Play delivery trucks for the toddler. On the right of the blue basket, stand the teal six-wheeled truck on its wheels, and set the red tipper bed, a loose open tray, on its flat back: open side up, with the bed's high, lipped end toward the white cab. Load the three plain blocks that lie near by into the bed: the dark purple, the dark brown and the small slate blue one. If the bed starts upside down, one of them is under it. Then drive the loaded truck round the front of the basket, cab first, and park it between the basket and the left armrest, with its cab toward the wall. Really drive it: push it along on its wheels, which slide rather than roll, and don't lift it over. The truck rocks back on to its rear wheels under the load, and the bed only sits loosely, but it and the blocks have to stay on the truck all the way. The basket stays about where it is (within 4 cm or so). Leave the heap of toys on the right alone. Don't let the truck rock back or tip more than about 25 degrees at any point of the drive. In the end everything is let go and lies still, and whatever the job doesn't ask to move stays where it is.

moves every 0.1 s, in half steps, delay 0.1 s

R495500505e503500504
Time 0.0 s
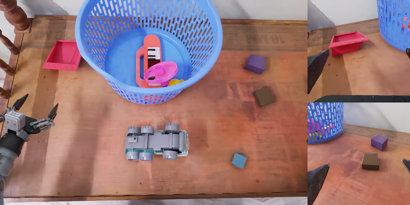C569 R641676295451526583586497551101e618661166 L419677320526525593596504473101e409690166

R474502518502492500500e510498511
R446504536502484500500e520498526
R418506551504476501500e529496538
R393504561506470501500e537492549
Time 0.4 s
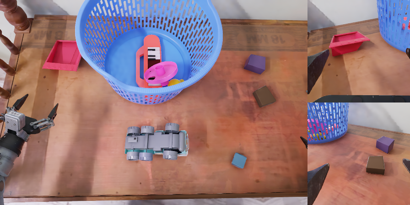C569 R634676300445525580582497557101e621660169 L419677320526525593596504473101e409690166

R373508564504464501500e543486561
R355508560504458501500e546482570
R343510550504456501500e547474576
R335512535504456499500e545466579
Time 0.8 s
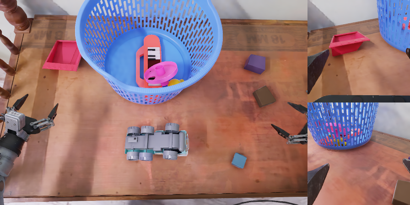C569 R608678312426522564565495576101e629657181 L419677320526525593596504473101e409690166

R335514516502454500500e541458581
R338518498500454500500e540450585
R352522482498456498500e534440584
R368526465494460497500e529432581
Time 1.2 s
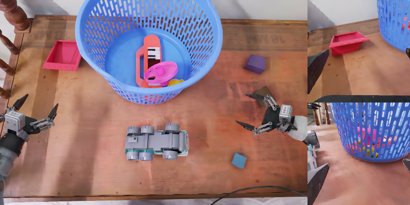C569 R576680315410521539538493592101e637648197 L419677320526525593596504473101e409690166

R389528453492464497500e522424576
R409532442492468497500e516418571
R431534439489472495500e509416563
R453532438487478492500e501414554
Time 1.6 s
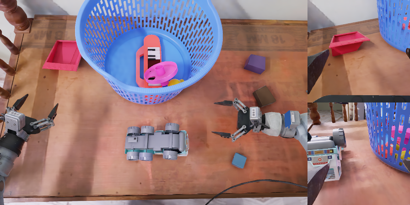C569 R556686306404524516516497599101e641634212 L419677320526525593596504473101e409690166

R463534434485482492500e497418551
R479526436487486494500e492408545
R496522442489492493500e487382552
R506522441489494491500e480358563
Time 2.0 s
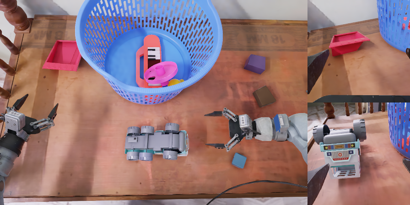C569 R551690296404529505506504600101e641627215 L419677320526525593596504473101e409690166

R513520444486496490500e475336572
R516516451488498489500e471324585
R512508470493500495500e469322601
R504502487e469326615
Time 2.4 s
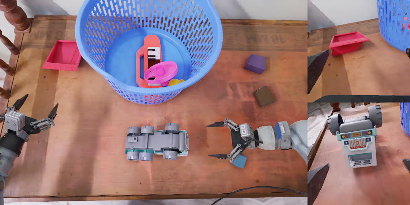C569 R553693288406534501505511599101e641625210 L419677320526525593596504473101e409690166

R501502494e468330621
R499502496e468330623
Re468330623
Re468330623
Re468330623
R494502497502498498500
R486506498
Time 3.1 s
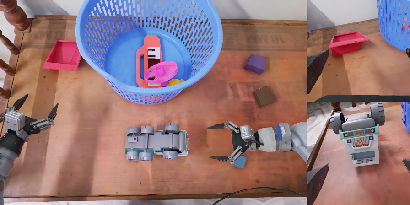C569 R553694287406535500505511599101e641625210 L419677320526525593596504473101e409690166

R466512499506498499500
R451520497508498497500
R440522492508498497500
R436522492508498499500
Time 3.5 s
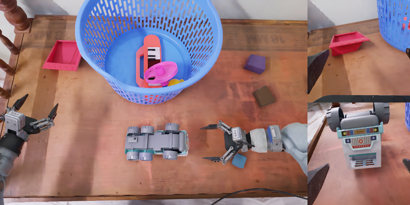C569 R547697287407537502505507600101e641625211 L419677320526525593596504473101e409690166

R434522493506496499500
R434522493504496499500
R439522496
R443522496
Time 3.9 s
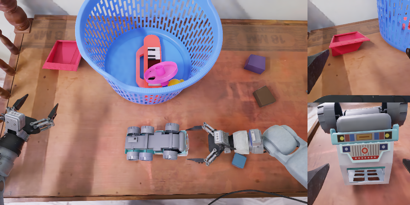C569 R534702286407538502503502600101e641627217 L419677320526525593596504473101e409690166

R457516496
R471510496e498492529
R488504500e498488518
R496498503
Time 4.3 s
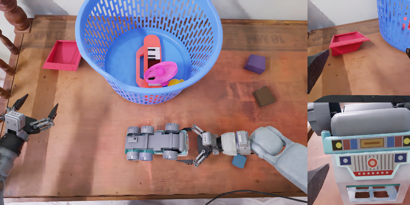C569 R527705285407538502503503600101e641628222 L419677320526525593596504473101e409690166

R498498502
hold
hold
hold
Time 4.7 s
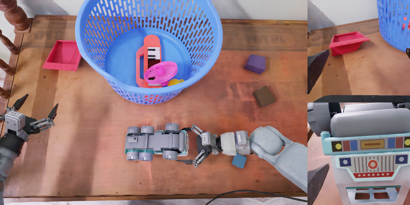C569 R527705285407538502503503600101e641627223 L419677320526525593596504473101e409690166

hold
R500498502502500500460
R500500500502500500460
R500500500500500500460
R500500500500500500460
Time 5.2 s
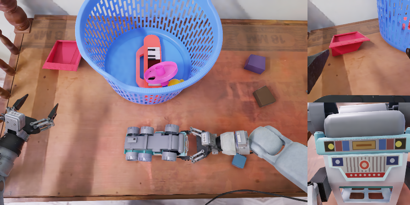C569 R527705286407538502503502600077e641627223 L419677320526525593596504473101e409690166

R500500500500500500460
R500500500500500500460
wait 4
R500490500
R500480500
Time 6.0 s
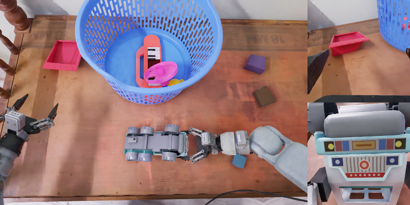C569 R527705286407538502503502600077e641627223 L419677320526525593596504473101e409690166

R509458509505496493490
R516440516511492488490
R529428532517486479490
R539430537521480473490
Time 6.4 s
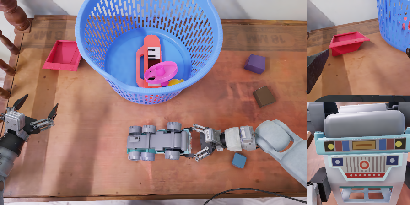C569 R530697287410544499498499600077e641627219 L419677320526525593596504473101e409690166

R547428548526478468490
R553432551528478466490
R554432555527476464490
R554432555527476464490
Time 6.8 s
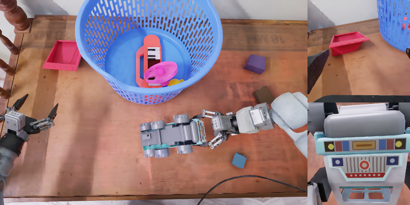C569 R540685294424565493479486597077e641626222 L419677320526525593596504473101e409690166

R554438559527478464490
R555444563527482464490
R554452567527484462490
R554458569529484462490e484444543
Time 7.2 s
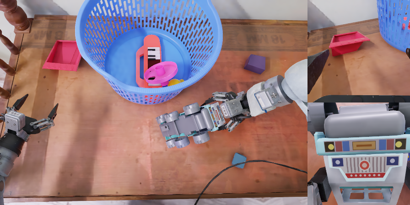C569 R551675305446584496459478589077e639620232 L419677320526525593596504473101e409690166

R552466574529486462490e483438539
R557474577529490460490
R555480577527490460490
R553480576527490460490
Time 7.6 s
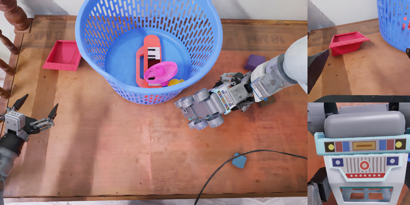C569 R563670320472595511444474579077e636610240 L419677320526525593596504473101e409690166

R553480576527490460490e477442521
R552482574527490460490e476436515
R554488573527488460490
R548496572527484460490
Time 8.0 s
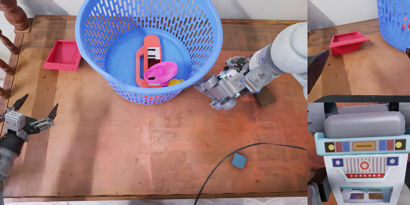C569 R574666335498596528431478569077e632601245 L419677320526525593596504473101e409690166

R539506567525480462490
R533514564521476465490e480462513
R528528559518474467490e481466511
R526532557518472467490
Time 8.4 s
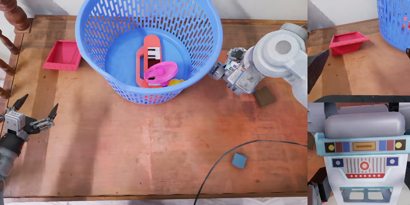C569 R582668350517587546417487554077e629596248 L419677320526525593596504473101e409690166

R515530538511480478490
R507524519504486487490
R504508512503492494490
R501502504
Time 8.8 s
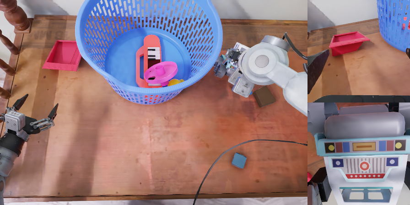C569 R585673357522580555409496542077e627595250 L419677320526525593596504473101e409690166

hold
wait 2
R500502500
R500506498
R497518492
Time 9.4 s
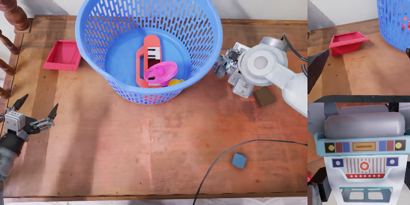C569 R585673357522580556409497541077e627595250 L419677320526525593596504473101e409690166

R496526488
R491532479
R488532473
R485530466
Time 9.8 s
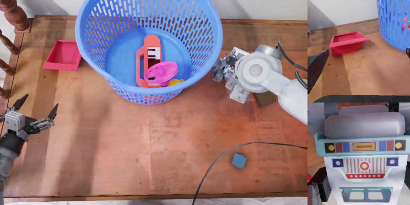C569 R584678355522580556409496541077e628596249 L419677320526525593596504473101e409690166

R484528460
R481534452
R481540446
R483542446e501496494
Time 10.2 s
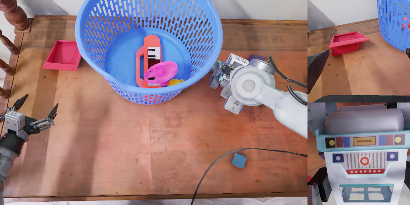C569 R581681349522578558409496541077e629598248 L419677320526525593596504473101e409690166

R485544446494500501490e499494496
R487546447
R487548447494500501490
R489552449494500501490
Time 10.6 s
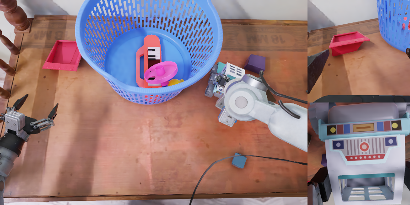C569 R578686342522578559409495541076e629597247 L419677320526525593596504473101e409690166

R492548457494502499490
R492530473496502499460e493496509
R496518482498500498460
R498516486498500500460
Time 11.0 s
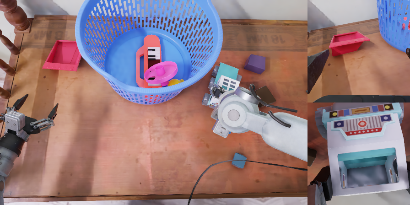C569 R576693335522580556409496542072e629598248 L419677320526525593596504473101e409690166

R498516486
R498516486
R496518484
R498520482
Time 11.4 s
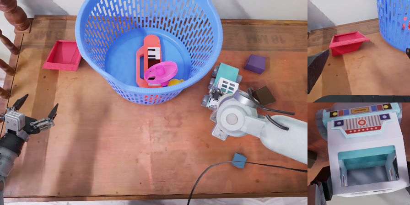C569 R575694334522579557409496542071e629598249 L419677320526525593596504473101e409690166

R498522482
R497524480e493492507
R500520484e493490505
R504514487
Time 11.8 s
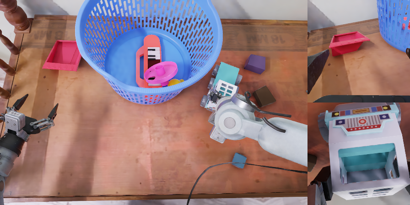C569 R574696332522579557409495541071e629598249 L419677320526525593596504473101e409690166

R505510491
R505510491
R505510491
R505510491
R505510491
R505510491
R503510494496500499526
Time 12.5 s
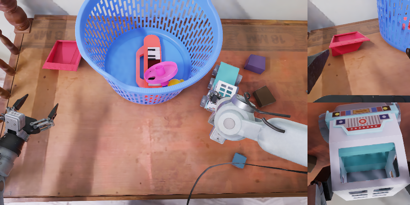C569 R574696332522579557409495541071e628598249 L419677320526525593596504473101e409690166

R503512495496500499526
R503502494498502500523
R499484496502502500508
R494462489
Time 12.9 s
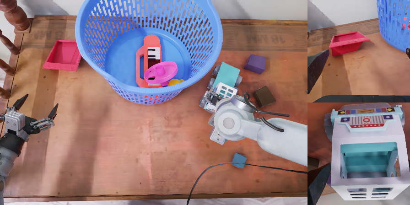C569 R575697331523580555409497542095e628597249 L419677320526525593596504473101e409690166

R487450482
R483436476497496506500
R480430470491494511500
R478422471488492516500e519490433
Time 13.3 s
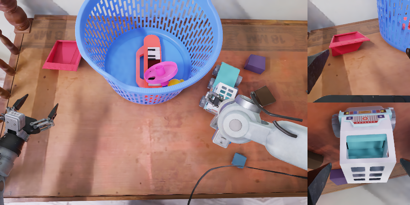C569 R573688325520583553409496541096e630597243 L419677320526525593596504473101e409690166

R476420469486490518500e513490436
R478416469481488523500
R475418463474486530500
R483434480481492525500
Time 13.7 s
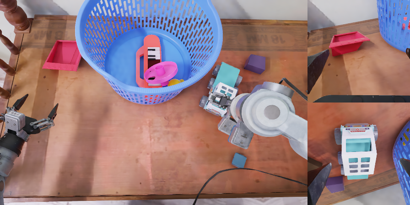C569 R567675315503592539407489534096e634597231 L419677320526525593596504473101e409690166

R493454495490496515500e499488480
R496478499495498507500e494482489
R503488504
hold
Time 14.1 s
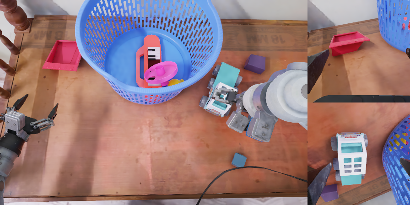C569 R565667313493595531407482532096e635597227 L419677320526525593596504473101e409690166

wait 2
L500498500501502504500e496498501
L502494502502504512500e482490502
L503490506505510524500e464480505
L511486509505516538500e447468509
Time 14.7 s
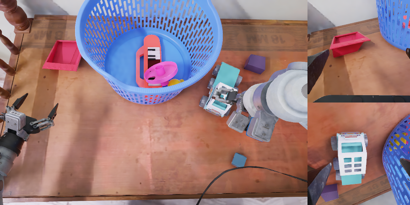C569 R565667313493595532407482532096e635597227 L420676321526526593595510470101e407689167

L515488510506522548500e431456515
L525486509508530557500e420444521
L531494506507536566500e413434530
L537500505506540574500e411422540
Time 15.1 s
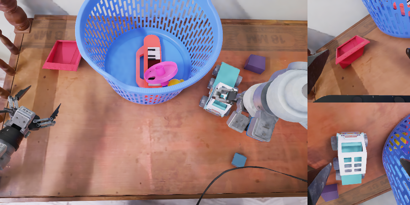C569 R565667313493595532407482532096e635597227 L424673323532531589578544456101e393679171

L541512503505546580500e408412551
L542522498504552586500e412402562
L534534495500554591500e417396574
L524540495499556595500e427390585
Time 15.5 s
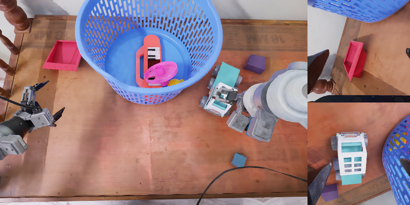C569 R565667313493595532407482532096e635597227 L432676323537550578522577441101e375661182

L510540497499558597500e440388593
L494536503499556599500e453388599
L479526511501554599500e468392605
L475512522503552596500e481396610
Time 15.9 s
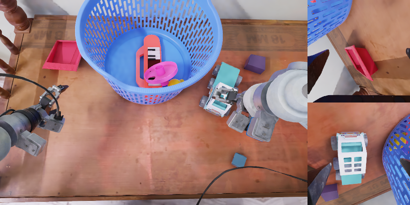C569 R565667313493595532407482532096e635597227 L432683323522572566444565448101e364639201

L474494532505548594500e495404612
L480478543508544590500e505412612
L485458551511538583500e516418605
L499448553512534573500e523430596
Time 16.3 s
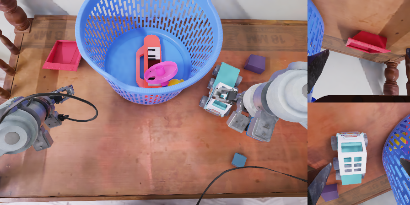C569 R565667313493595532407482532096e635597227 L427680331493574567404513477101e363621223

L511444551515532563500e527444583
L516446546515526554500e528454569
L521454537514520543500e526464559
L524464527510516531500e520476544
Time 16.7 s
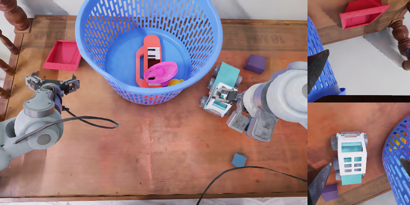C569 R565667313493595532407482532096e635597227 L429669341478560577404471496101e367609238

L514478516506510517500e511488523
L505492507503504506500e505496509
L500498502
hold
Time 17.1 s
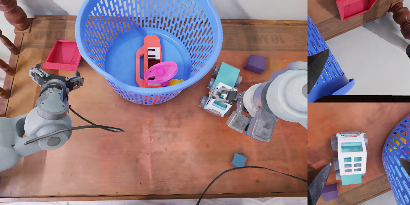C569 R565667313493595532407482532096e635597227 L432666343477555580408462500101e370607243

hold
hold
L493504511496500501460
L487512520492498499460
L466528547483496494460
